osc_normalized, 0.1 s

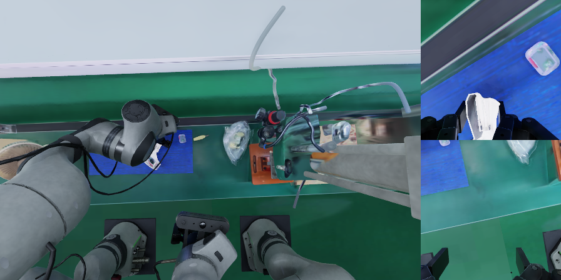R 146 -37 241, 9 -2 -100, -18 -98 0, 88. L 427 155 33, -15 10 -98, -53 -85 0, 43. Camera 370 -65 797, 8 -1 -100, -2 -100 1

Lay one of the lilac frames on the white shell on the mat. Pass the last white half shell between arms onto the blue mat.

[-0.004, -0.011, 0.004, 0.004, 0.005, -0.009, -0.99, 0.004, 0.011, -0.028, 0.000, 0.004, 0.015, 0.92]
